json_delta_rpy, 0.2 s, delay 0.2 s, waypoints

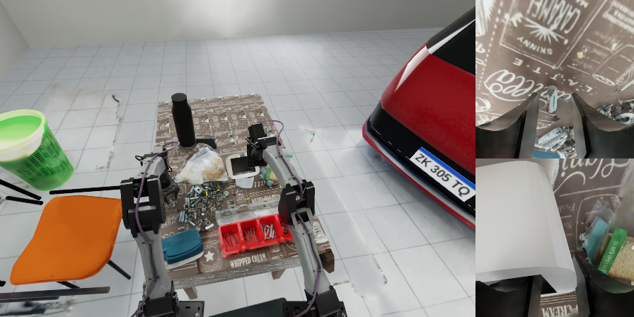R 568 -64 77, 51 4 -86, 8 -100 -1, 30. L 418 309 21, 10 9 -99, 65 -76 -1, 33. Camera -92 46 867, 66 -3 -75, 0 -100 3

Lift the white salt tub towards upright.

{"right": {"position": {"x": 31.1, "y": -1.5, "z": 7.9}, "rotation": {"roll": 0.0, "pitch": -6.3, "yaw": -0.5}}, "left": {"position": {"x": -3.9, "y": 0.6, "z": -8.1}, "rotation": {"roll": -0.2, "pitch": -0.3, "yaw": -0.6}, "grip": 0.00}}
